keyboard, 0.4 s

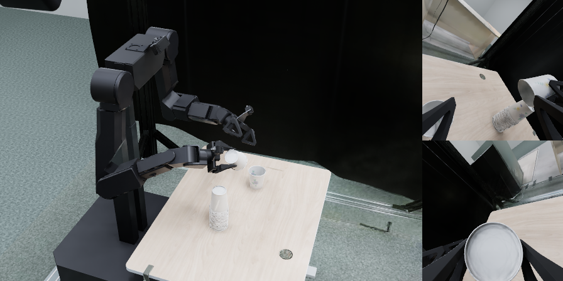R 80 1042 1411, 95 22 24, 5 63 -78, 60. L 144 1081 1594, 49 8 -87, -61 -68 -41, 98. Camera 1309, 0 56 83, 100 0 0

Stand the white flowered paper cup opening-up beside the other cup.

R> d20 f3 w28 i14 q2 l7 x1 L> a6 r5 s1 k15 e1 j5 z2
